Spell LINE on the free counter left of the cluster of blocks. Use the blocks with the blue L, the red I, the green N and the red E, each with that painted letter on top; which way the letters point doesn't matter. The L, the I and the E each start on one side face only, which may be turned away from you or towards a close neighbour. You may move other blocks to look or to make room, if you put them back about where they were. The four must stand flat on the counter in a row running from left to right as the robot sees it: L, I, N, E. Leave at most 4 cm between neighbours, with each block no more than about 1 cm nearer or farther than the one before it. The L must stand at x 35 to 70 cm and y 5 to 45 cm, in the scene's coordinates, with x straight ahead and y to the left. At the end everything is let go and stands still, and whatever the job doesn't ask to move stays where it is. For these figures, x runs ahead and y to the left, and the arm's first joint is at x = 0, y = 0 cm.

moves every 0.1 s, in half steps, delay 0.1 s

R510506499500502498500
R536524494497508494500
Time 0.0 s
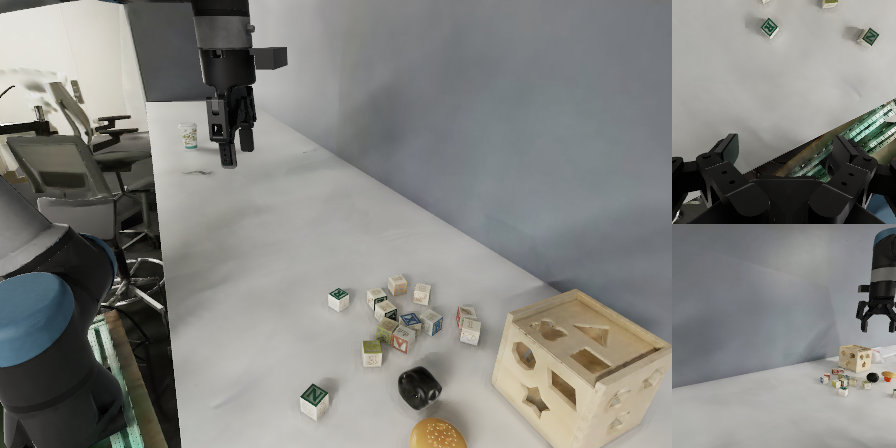C527 R461546398501600500490500400085

R573550487495518486500
R610580477492528481500
R637606464491536475500
R652624455491544469500
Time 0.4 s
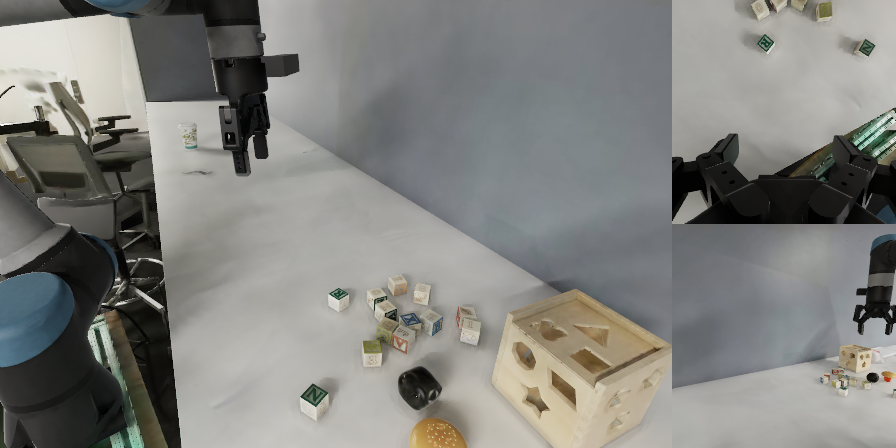C527 R471552397507600497483499402085

R651632447491546467500
R637628444491546467500
R611614447493542471500
R580590456494532479500
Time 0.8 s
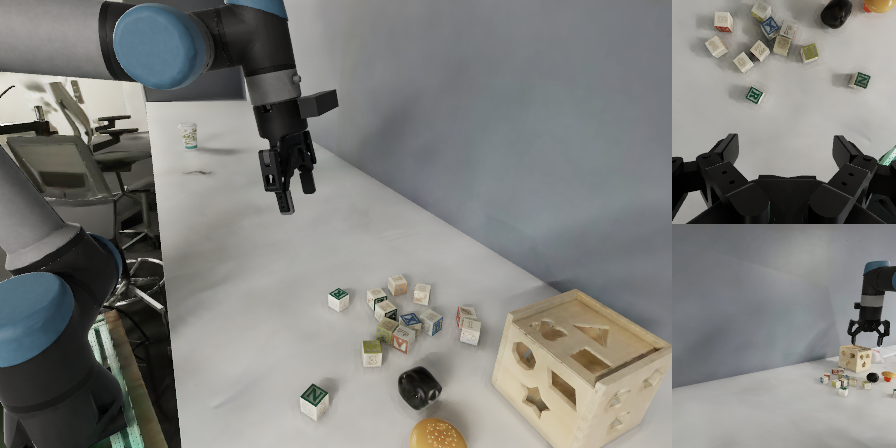C527 R489566391520598491464499407085

R549562469497522486500
R526540479497512492500
R511524489500506496500
R503516494
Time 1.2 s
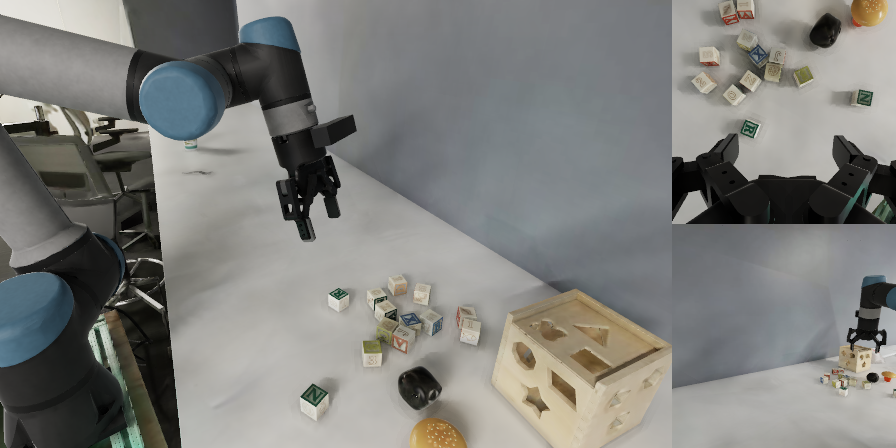C527 R495573387526596488457500410085

R500512496
R498510498
R498508498
R498506498
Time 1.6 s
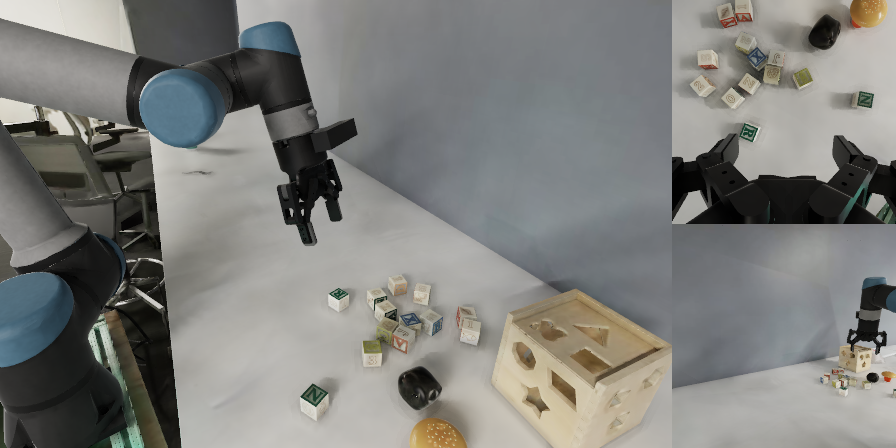C527 R495574387526596488456501410085

hold
hold
hold
hold
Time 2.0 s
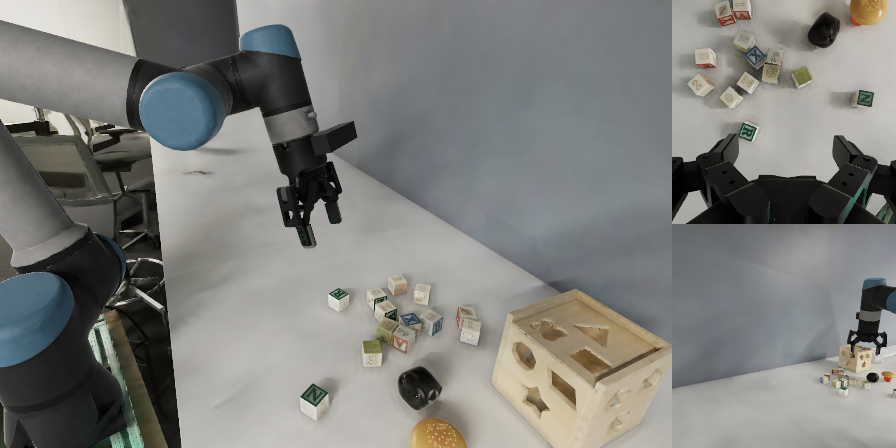C527 R495574387526596488456500410085

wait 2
R502500502498496502500
R506502501496490502500
R510504503494484503500
R514506503490474505500
R517508504488468505500
R520512504486460505500
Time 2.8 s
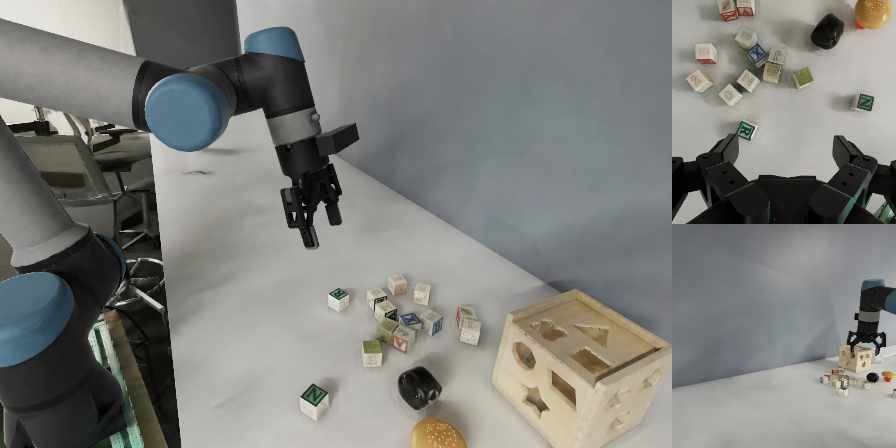C527 R496575387524596487463497407085

R525514506485452508500
R529516505483446508500
R531520507481438510500
R535522507479434512500
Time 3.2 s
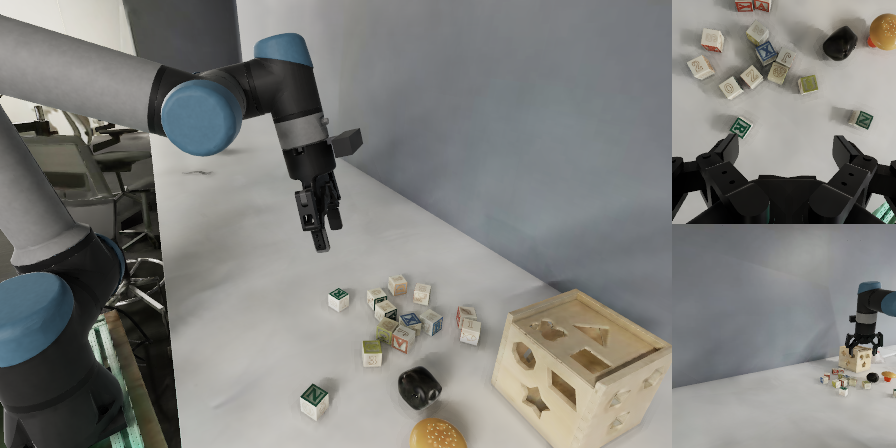C527 R499578387524596486483490402085

R537526508477428512500
R539528508477424514500
R539530508475420515500
R541532510476416517500
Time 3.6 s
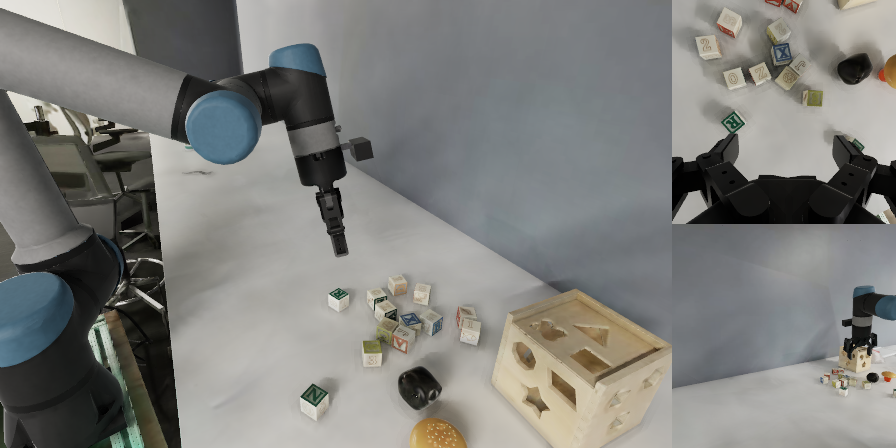C527 R503581388522596484514481403085

R541536510474414517500
R541538512474412519500
R541540512474410519500
R541542512474408521500
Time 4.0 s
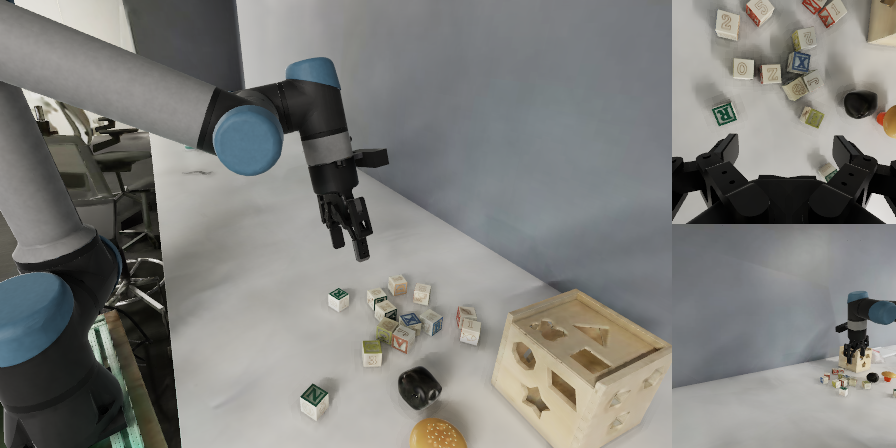C527 R507586389521596481549473417085

R541542512474408521500
R541544512474408523500
R542544514474408523500
R540546514474408523500
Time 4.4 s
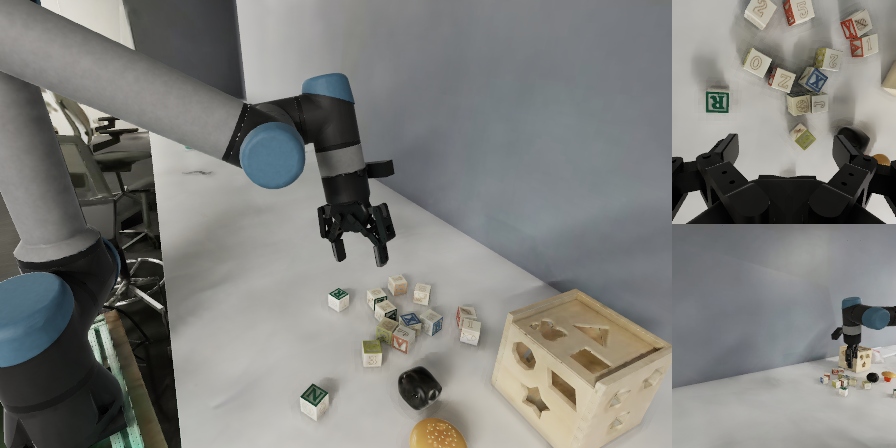C527 R512591390519596479579472445085

R538546514476410522500
R535546513476412522500
R535546513478414522500
R533544513478418522500
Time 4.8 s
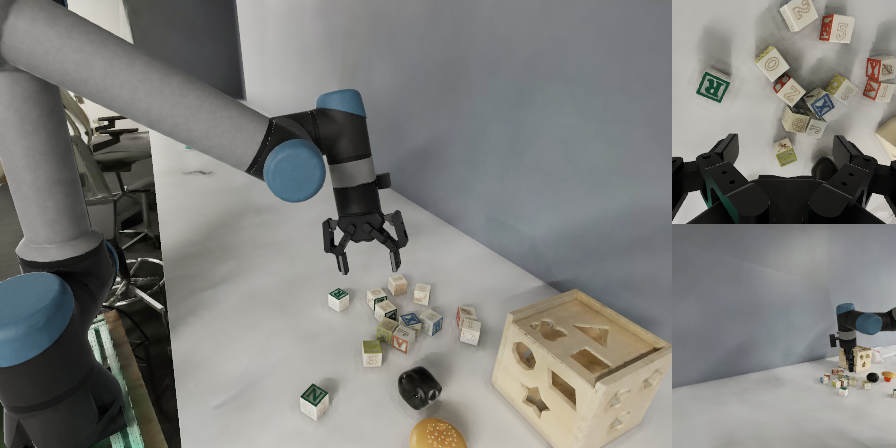C527 R516597392518595476595477481085

R531544513478422522500
R529542513480426522500
R527540511482432520500
R525536512484436520500
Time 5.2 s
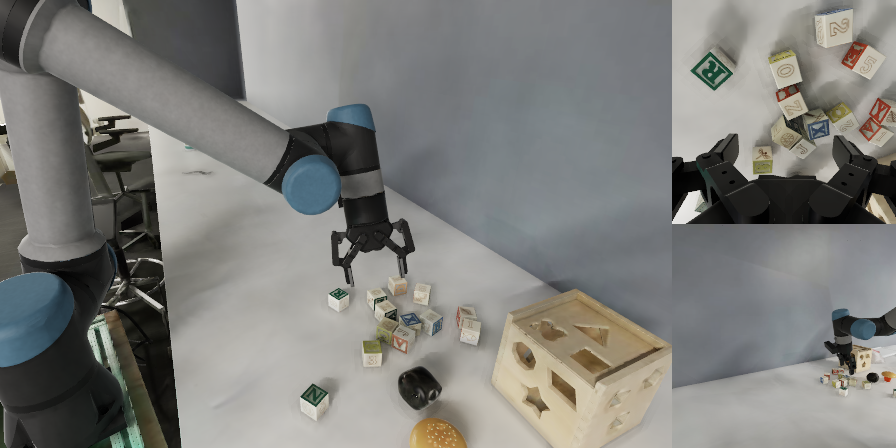C527 R519603393517595474598487514085

R521534510486442518500
R519530510487448515500
R517526508487456513500
R515520509489462511500
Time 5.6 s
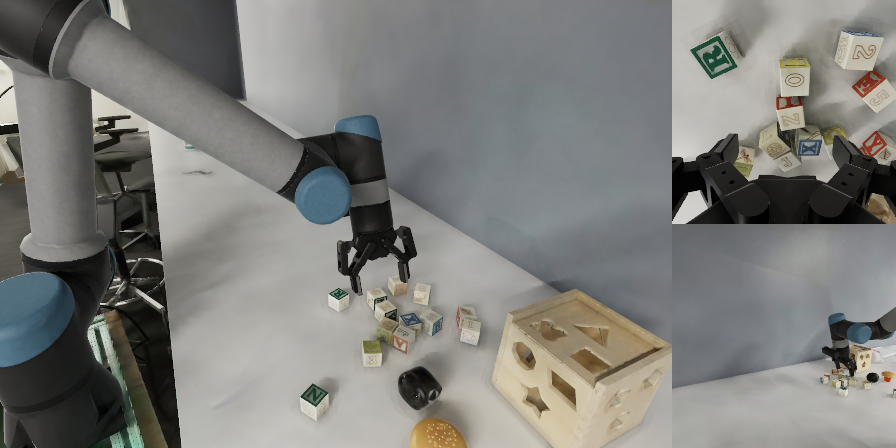C527 R522607394516595472593496537085

R513516507493470507500
R511510505494478505500
R508506503496486502500
R506502503498492500500
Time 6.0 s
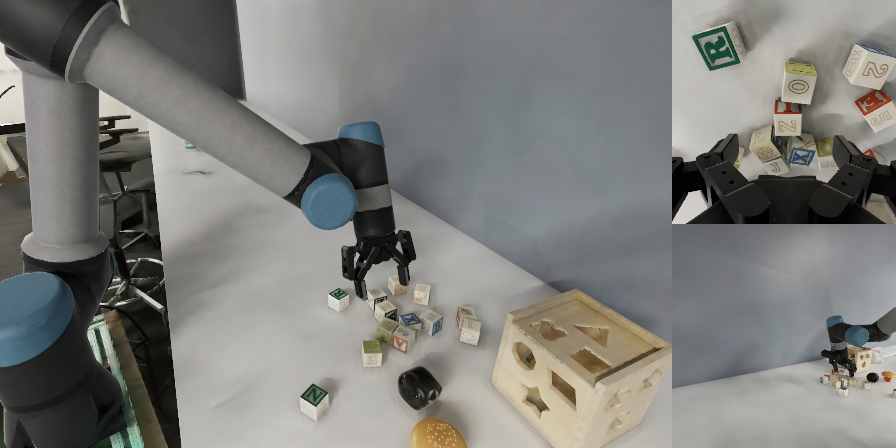C527 R523609394516594471588500548085

R504500504
R502498504
R502498504
hold
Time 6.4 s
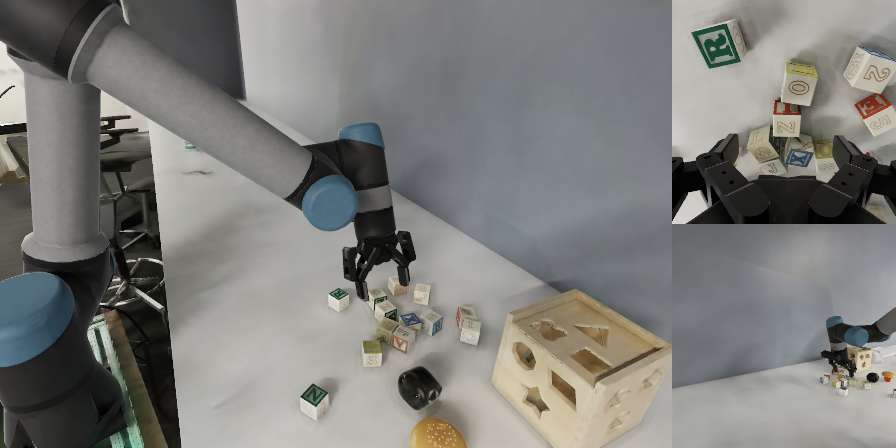C527 R523609394516594471587500550085

hold
hold
hold
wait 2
R500504498500502502460
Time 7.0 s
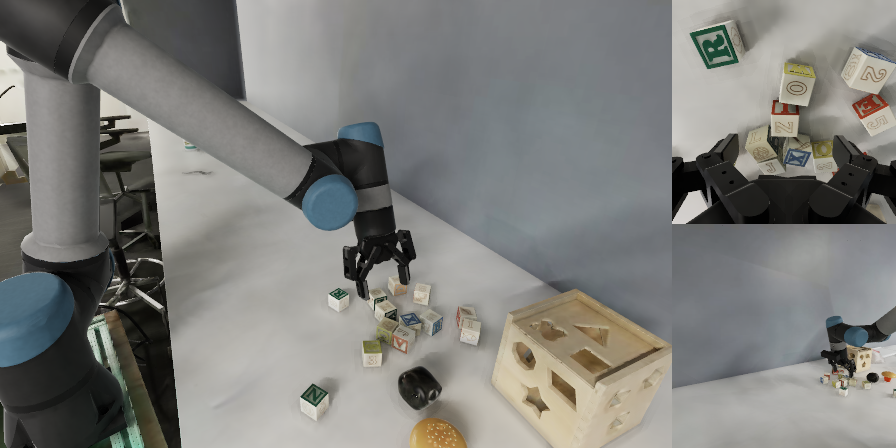C527 R523609395517594471587500550085

R500506498500502502460
R500510498500502502460
R500512498
R498512498500504500468
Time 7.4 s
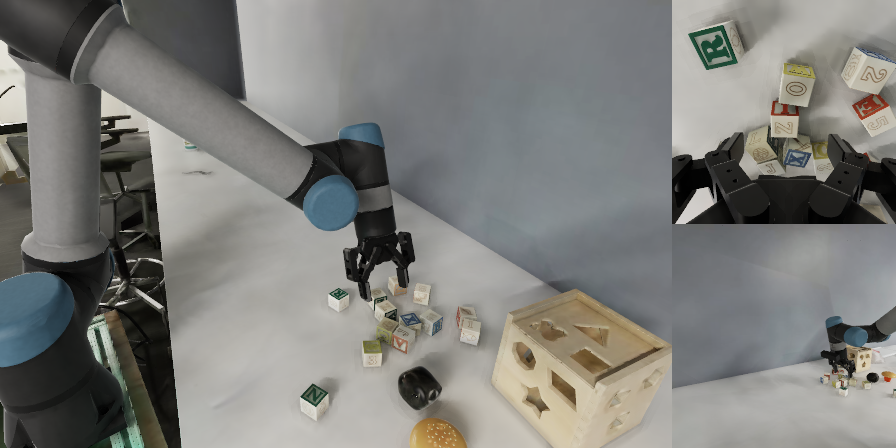C527 R523610395516594471587500549060

R498514498500504500483
R498514498
R498516498
R496524498
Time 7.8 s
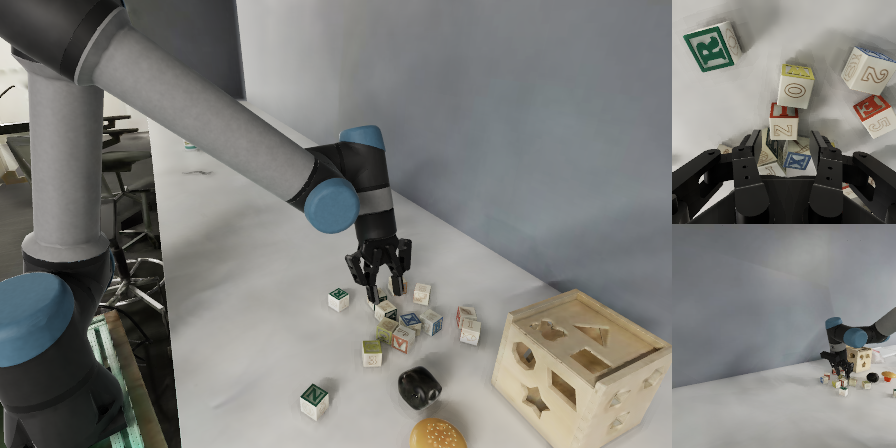C527 R523611395516594471588500548044

R496534498
R496542498
R496548498
R496540498
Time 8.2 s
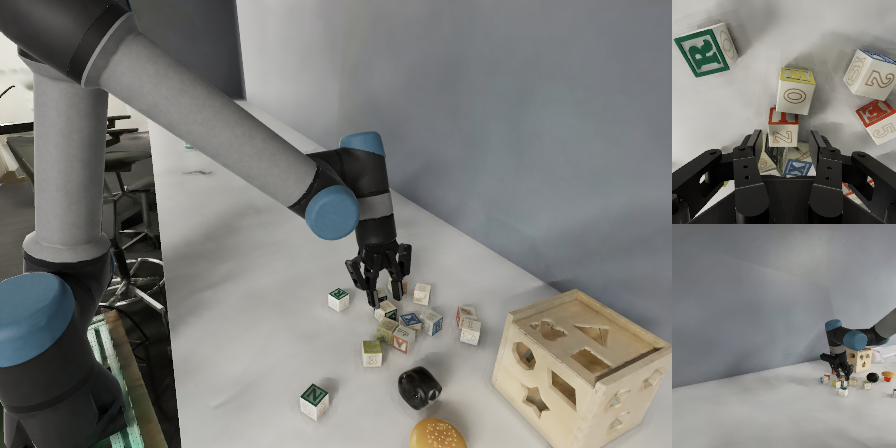C527 R524615395516594471588500548043

R496532498
R494522497
R494514497
R494510497
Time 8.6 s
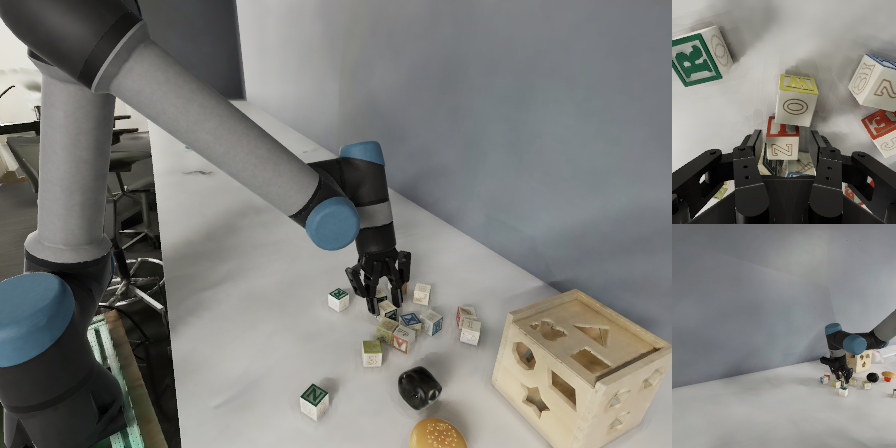C527 R524618395516594471588500548043

R496508498
R496506498500502502460
R496506498500502502460
R496504498500502502460
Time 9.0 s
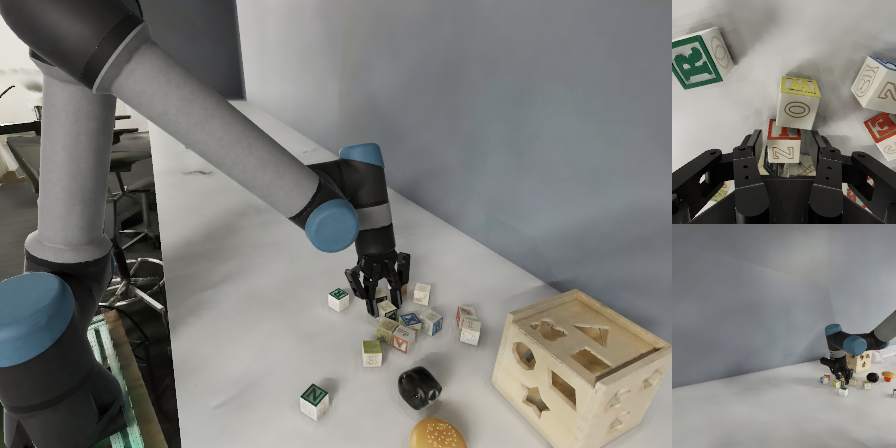C527 R523619395516594470588500548043

hold
R498500498500500500466
R500500498500500500472
R500500500500500500472
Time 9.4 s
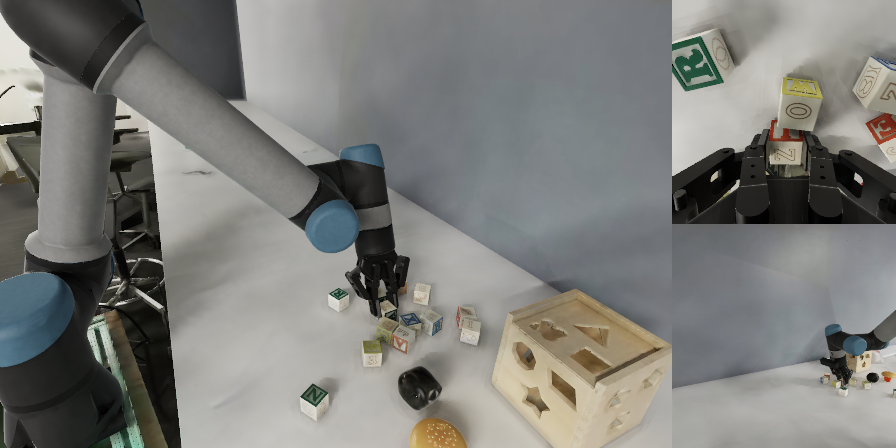C527 R523619395516594470588500547028

R500500500500500500472
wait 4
R500492500
R500486500
R500474500
R500462500
R502452500
R504446500
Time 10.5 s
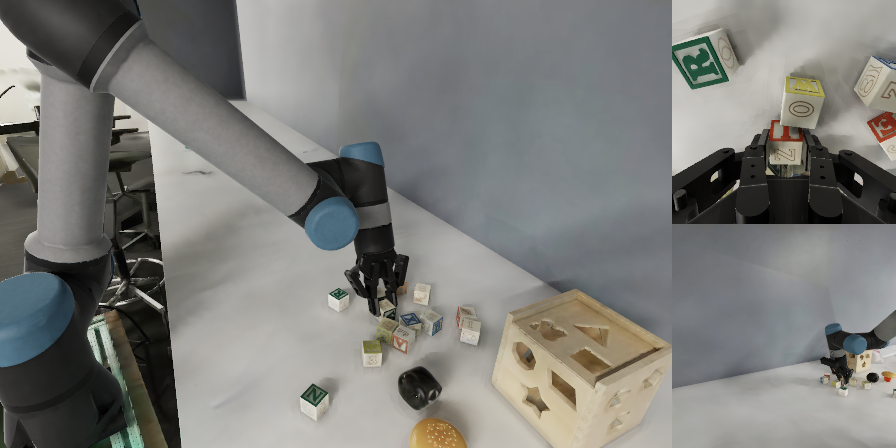C527 R522617394515594470588501547028

R504442502
R506450501
R503452506509496509490
R499456510518492518490
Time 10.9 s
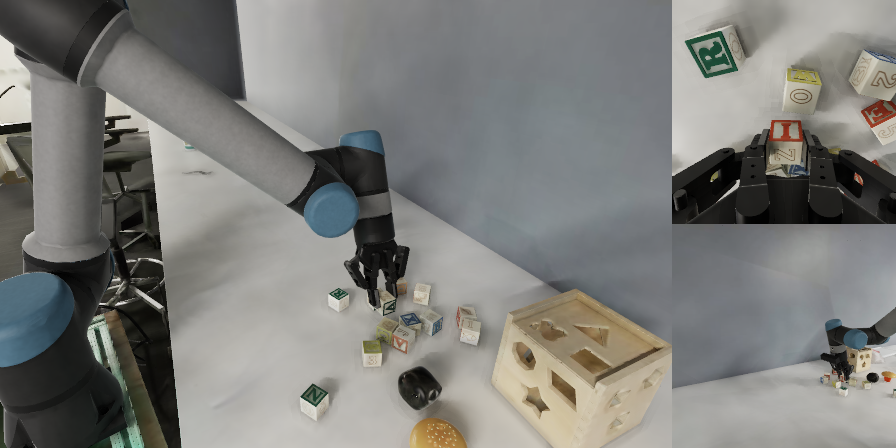C527 R522612394514594470588502547028

R495456515527488527490
R492454517532484535490
R490454519536484539490
R490452519536482539490
